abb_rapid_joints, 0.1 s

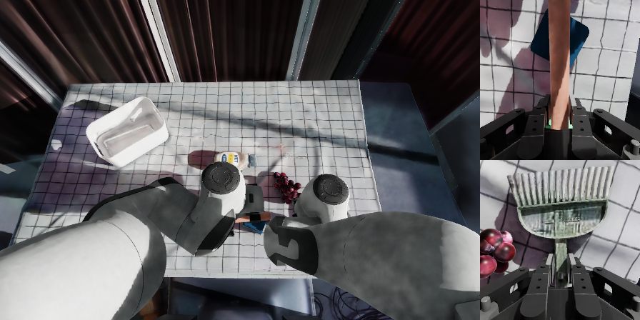R joints 32 10 -19 -159 13 167 26, 368 -191 33, -2 -1 -100, -94 -33 2, 17. L joints -16 7 -14 -149 3 154 8, 373 25 85, -2 0 -100, -100 -7 2, 21. Camera 212 -17 869, 40 1 -91, 1 -100 -1
T_ROB_R: MoveAbsJ [31.9,10.4,-19.5,-158.8,13.3,166.9,25.6], vmax, fine, tool0;
T_ROB_R: g_MoveTo 17.0;
T_ROB_L: MoveAbsJ [-15.9,6.7,-14.3,-148.9,2.9,154.3,8.2], vmax, fine, tool0;
T_ROB_L: g_MoveTo 21.3;

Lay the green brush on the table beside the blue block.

T_ROB_R: MoveAbsJ [28.6,12.4,-15.8,-158.4,17.7,169.7,21.2], vmax, fine, tool0;
T_ROB_R: g_MoveTo 0.2;
T_ROB_L: MoveAbsJ [-15.7,7.2,-14.0,-149.7,3.2,156.6,8.4], vmax, fine, tool0;
T_ROB_L: g_MoveTo 0.1;
